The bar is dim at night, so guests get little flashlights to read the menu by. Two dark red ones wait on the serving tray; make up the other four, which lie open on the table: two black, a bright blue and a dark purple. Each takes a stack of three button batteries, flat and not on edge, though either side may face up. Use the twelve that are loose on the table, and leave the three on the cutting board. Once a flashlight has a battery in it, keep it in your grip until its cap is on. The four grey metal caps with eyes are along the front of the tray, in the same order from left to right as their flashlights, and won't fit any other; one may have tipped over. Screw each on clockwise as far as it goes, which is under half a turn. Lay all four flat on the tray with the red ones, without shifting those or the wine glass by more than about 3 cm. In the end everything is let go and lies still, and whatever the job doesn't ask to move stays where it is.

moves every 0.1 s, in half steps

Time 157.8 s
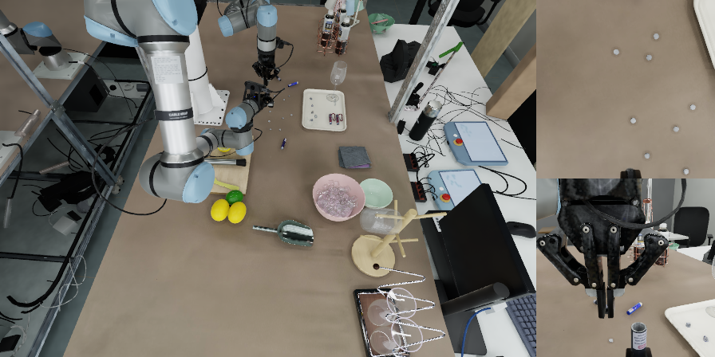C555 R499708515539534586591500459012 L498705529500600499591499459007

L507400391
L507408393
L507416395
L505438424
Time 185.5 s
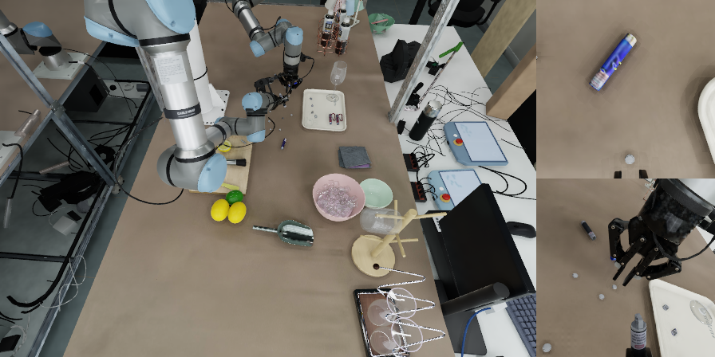C555 R519727524545558568585448489012 L528743563500600500591500460018

R600570519419460455490
R601566515417456457490
R601560509415452462490
R600554503416450466490
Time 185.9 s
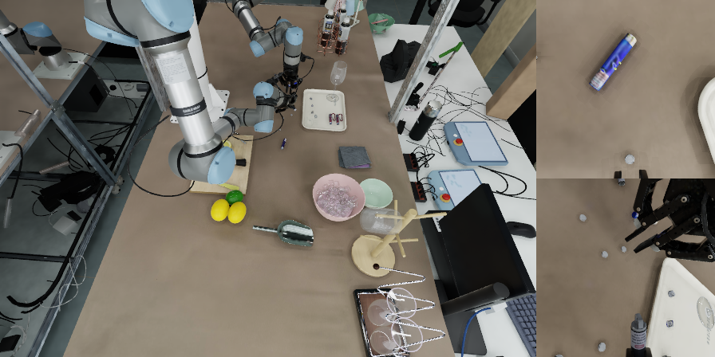C555 R532735525546571553572435524012 L528743563500600500591500460018

R596546498416448472490
R594538492416446476490
R587532486419446481490
R583524482421446485490
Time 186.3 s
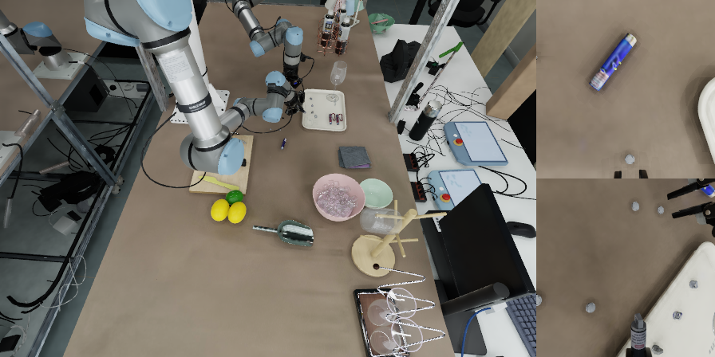C555 R542740525545581538558441556012 L528743563500600500591500460018

R577516479423446491490
R571508475427446495490
R564502474432448499490
R556496472436450502490
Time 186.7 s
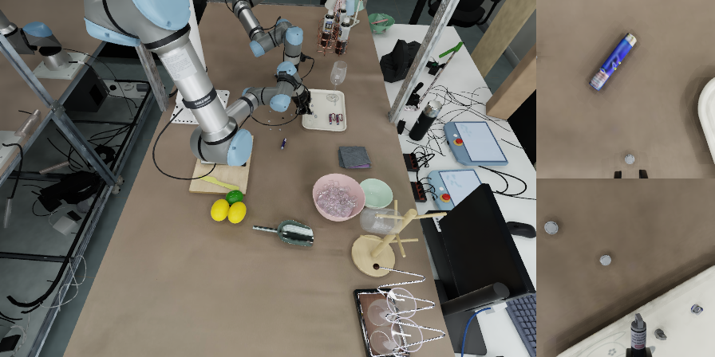C555 R552742521541589519538464585012 L528743563500600500591500460018

R550492473442454506490
R544488473448458507490
R536486476455462509490
R531486478460466509490
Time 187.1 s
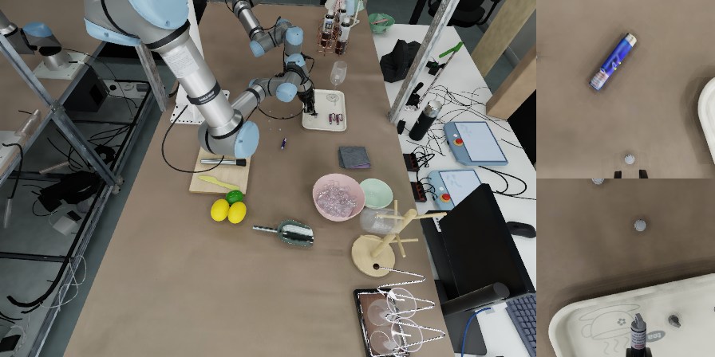C555 R557741518537592507524483596012 L528743563500600500591500460018

R525486480466472508490
R519488485474478506490
R513490489482484505490
R510494493488490503490
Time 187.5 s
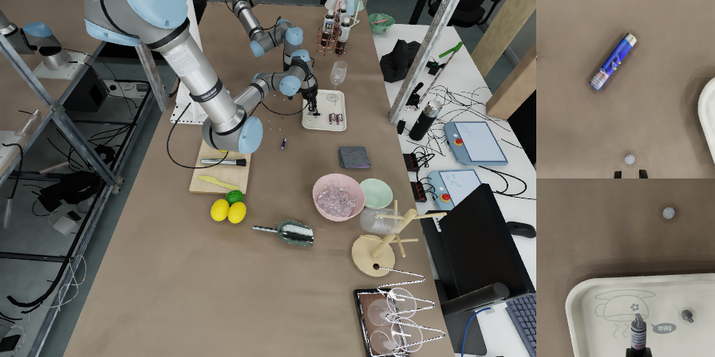C555 R559739516534594498513497599012 L528743563500600500591500460018

R506496498494494502490
hold
hold
hold
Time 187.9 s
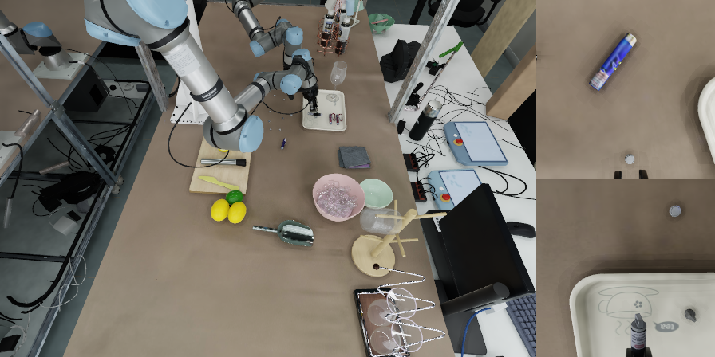C555 R560739515533594497511499599012 L527743563500600500591500460018

hold
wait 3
R500512500
R500524500
R500524500
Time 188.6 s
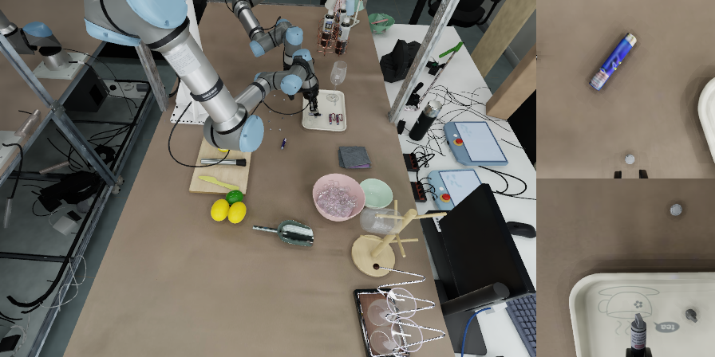C555 R560740515533594497511500599012 L527743563500600500591500460018

R498532502
R496538502
R496538502
R496536502
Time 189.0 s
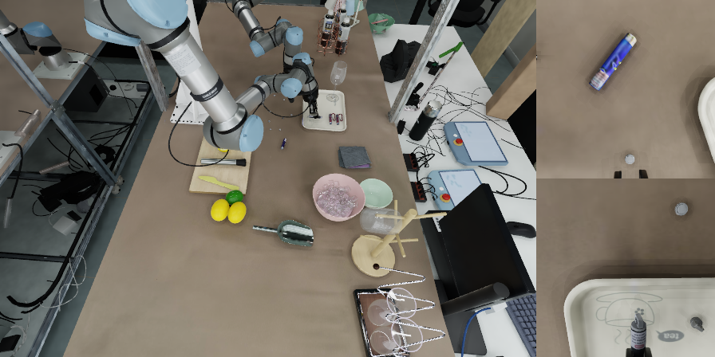C555 R560744515533594497511500599012 L528743563500600500591500460018

R496534502
R498528502
R498524502
R498518502
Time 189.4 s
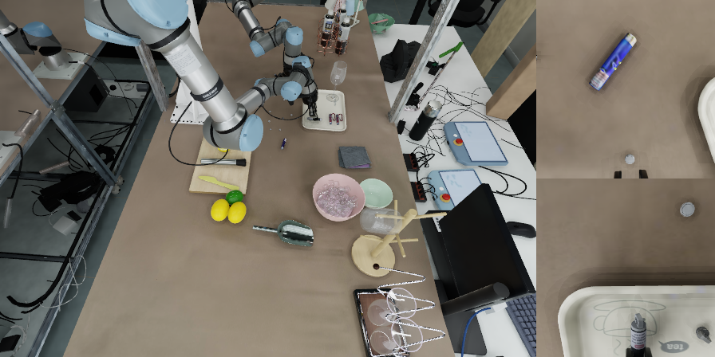C555 R560747515533594497511500599012 L528743563500600500591500460018

R496514504
R496510504
R496508504
R496506502
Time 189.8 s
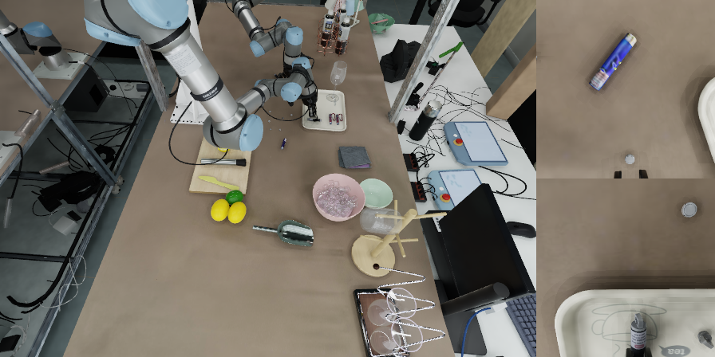C555 R560748515533594497511500599012 L528743563500600500591500460018

R496504502
R496504502500500500514
R496502502500500500513
R498502502500500500513
